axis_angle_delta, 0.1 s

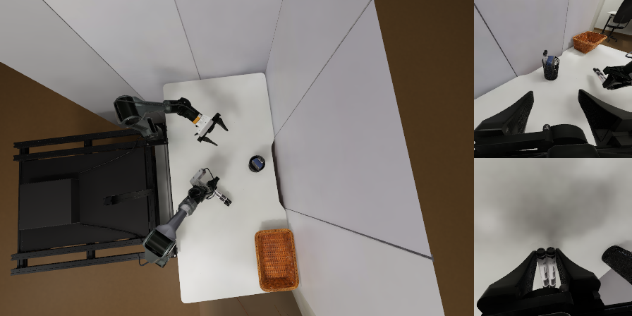R 258 -28 64, 13 7 -99, 74 65 15, 32. L 346 214 181, 66 -60 -44, -67 -74 0, 84. Camera 392 -58 1320, 2 14 -99, 99 -13 0

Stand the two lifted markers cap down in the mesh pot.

right position: 2.1 0.4 3.4; rotation: 0.60 -0.06 -0.79 25.8; gripper: 0.0
left position: 0.0 0.0 0.0; rotation: -0.51 0.26 -0.82 0.1; gripper: 8.5
